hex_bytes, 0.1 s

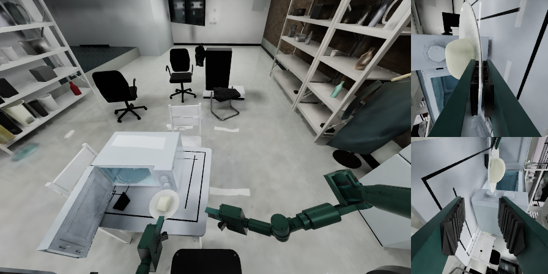R 15 713 235, -86 37 36, -34 -93 15, 34. L -218 748 214, 3 37 93, 2 93 -37, 5. Base. Camera 877, 0 69 73, 100 1 0

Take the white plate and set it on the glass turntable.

8008008008008008009566027F97D381169977EFFF800800800
